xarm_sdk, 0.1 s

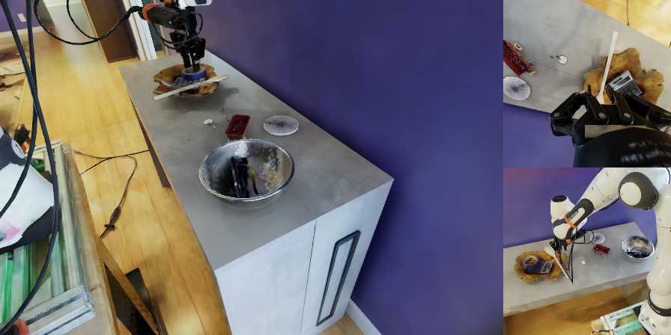R 490 313 138, 2 6 -100, -28 96 5, 40. Camera 199 -530 439, 38 67 -64, 84 -53 -6
arm.set_servo_cartesian([490.4, 313.4, 137.6, 177.2, 1.8, -163.8])
arm.set_gripper_position(384)

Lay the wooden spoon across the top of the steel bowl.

arm.set_servo_cartesian([510.9, 344.6, 110.1, 180.0, -0.1, -168.7])
arm.set_gripper_position(387)
